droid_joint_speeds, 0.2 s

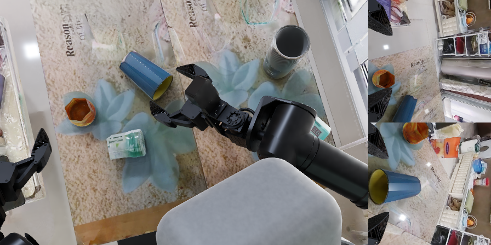R joints -7 -28 42 -117 -29 39 -13, 433 28 83, 67 52 -54, 62 -79 1, 92. L joints 19 9 28 -154 -13 73 -55, 379 322 227, 78 -25 -57, -29 -96 2, 92. Camera 152 44 1103, 17 -4 -98, -24 -97 0

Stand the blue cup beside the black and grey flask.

[0.05, 0.00, 0.00, 0.11, 0.03, -0.13, 0.04, 0.00, 0.00, 0.00, 0.00, 0.00, 0.00, 0.00, 0.00, 0.00]
